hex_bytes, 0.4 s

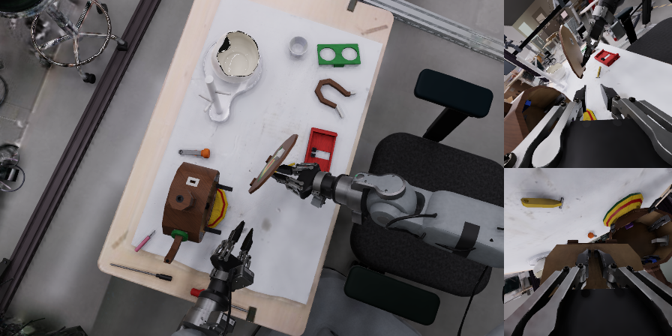R 58 921 117, -81 52 29, -52 -38 -76, 20. L -9 893 -24, 36 45 82, 69 47 -56, 26. Camera 1037, 1 99 13, 100 -1 0

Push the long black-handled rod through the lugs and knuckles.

83885A82882580D9CAFFF73D81975D73E6D5913BDB
